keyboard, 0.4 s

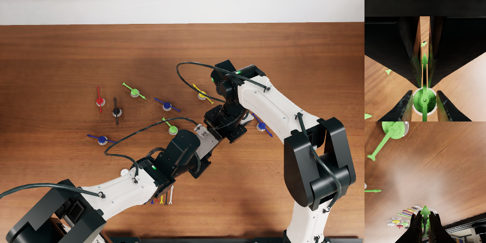R 81 807 276, -29 92 -27, 65 -2 -76, 6. L 60 815 257, 57 66 49, 65 0 -76, 24. Camera 897, -1 92 38, 100 1 0

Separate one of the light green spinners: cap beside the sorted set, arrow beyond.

R> a1 r11 w2 x6 L> f1 x24
